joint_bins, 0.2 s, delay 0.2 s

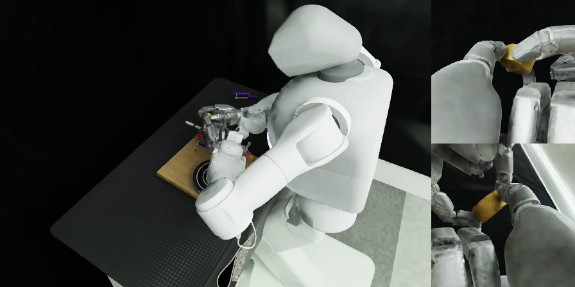R joints 42 -38 17 102 -42 -33 22, 408 61 295, 15 94 32, -95 5 31, 36, tips -45 -74 198, -41 -118 197, -21 -77 97, -3 -80 91, 17 -87 79. L joints 59 -59 -2 118 41 -2 24, 408 62 299, 57 -63 53, 26 -47 -84, 35, tips -45 79 196, -44 123 196, -20 80 101, 0 82 92, 19 85 84. Camera -75 837 1086, 35 -61 -71, -86 -51 1

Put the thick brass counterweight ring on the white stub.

128 127 128 129 128 128 127 0 128 128 128 128 128 128 128 128 128 128 128 128 128 128 128 128 128 128 128 128 128 128 0 128 128 128 128 128 128 128 128 128 128 128 128 128 128 128
